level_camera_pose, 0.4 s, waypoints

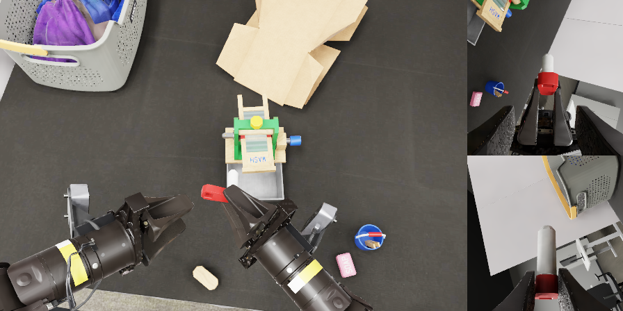R -2 562 154, -65 4 76, -29 91 -30, 16. L -73 531 123, 76 41 50, 28 -91 32, 45. Camera 854, 0 93 36, 100 0 0
R500641289435504576471591470016 L482633281576541550528409532045

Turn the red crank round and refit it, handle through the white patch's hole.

R500641289436505576472591471000 L491638289575540552529409529046
